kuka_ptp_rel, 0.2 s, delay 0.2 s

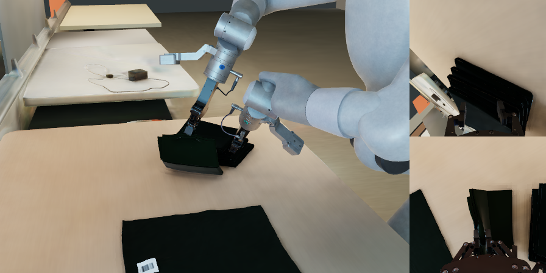R joints 71 36 -89 -101 142 -7 -70, 480 -74 140, 44 6 -89, -36 -90 -24, 10. L joints -46 16 81 -85 79 -36 -17, 336 -167 61, 3 -73 -68, 53 59 -61, 50. Camera 635 941 545, -17 -91 -38, -98 19 0

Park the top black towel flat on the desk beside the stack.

R: PTP_REL {A1 -1.39, A2 -3.24, A3 -0.55, A4 4.43, A5 -0.66, A6 1.01, A7 3.18}
R: GRIP(0.0)
L: PTP_REL {A1 -0.49, A2 0.94, A3 -1.21, A4 -3.20, A5 -2.68, A6 -1.00, A7 -3.46}
L: GRIP(49.9)
